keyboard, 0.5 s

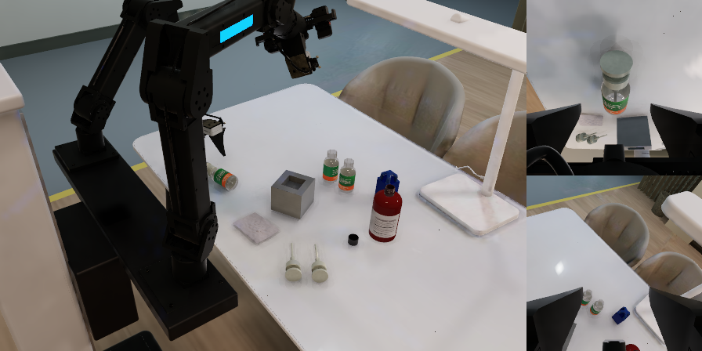R 94 370 1047, 42 50 76, 89 -38 -24, 65. L -152 801 1234, 45 79 -42, 68 0 73, 80. Camera 871, 0 57 82, 100 0 0

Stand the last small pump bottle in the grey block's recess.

R> f1 x2 L> d24 f44 s23 q1
